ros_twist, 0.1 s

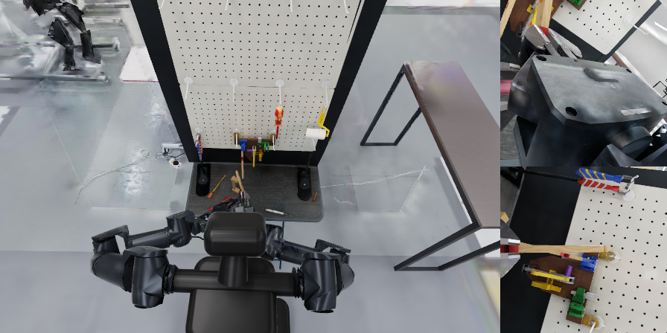R 415 -6 291, 99 10 -10, 12 -96 24, 8. L 395 15 241, 62 -73 -30, -67 -28 -69, 32. Camera -149 -43 1369, 55 1 -83, 3 -100 1

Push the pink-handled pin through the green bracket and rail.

right_twist: {linear: {x: 0.000, y: 0.000, z: 0.000}, angular: {x: 0.00, y: 0.00, z: 0.00}}
right_gripper: {position: 0.000}
left_twist: {linear: {x: 0.007, y: 0.006, z: 0.001}, angular: {x: 0.00, y: -0.03, z: 0.08}}
left_gripper: {position: 0.000}
